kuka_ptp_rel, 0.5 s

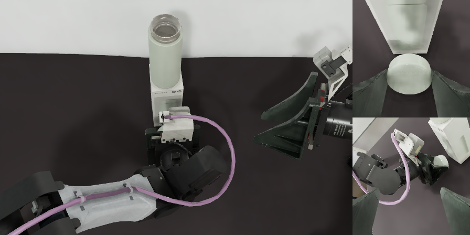R joints -6 71 57 -28 -75 -6, 269 -177 253, 30 94 -18, 74 -35 -57, 87. L joints -62 114 65 3 -58 -41, 326 -14 55, 92 9 -38, 9 -100 -2, 59. Camera 5 -3 849, 42 -3 -91, -1 -100 3

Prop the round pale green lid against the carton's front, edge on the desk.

R: GRIP(86.9)
L: PTP_REL {A1 0.51, A2 0.63, A3 0.06, A4 1.30, A5 0.34, A6 0.66}
L: GRIP(17.8)
